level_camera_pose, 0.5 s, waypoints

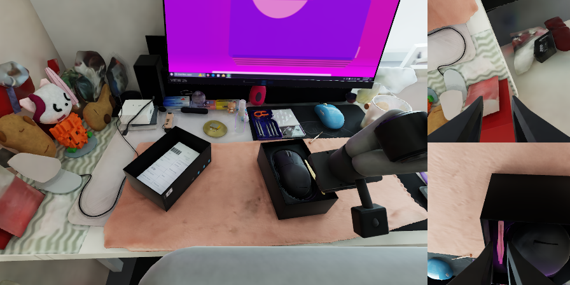R 226 370 249, 4 94 33, -99 9 -13, 14. L -312 220 127, 0 100 1, -34 1 -94, 28. Base. Camera 444, 0 72 69, 100 0 0
R556593312504594533401509487014 L422555282500600501466501406028 B500500500

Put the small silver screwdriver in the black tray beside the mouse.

R556590312503595532401507487012 L422555282500600501466501406029
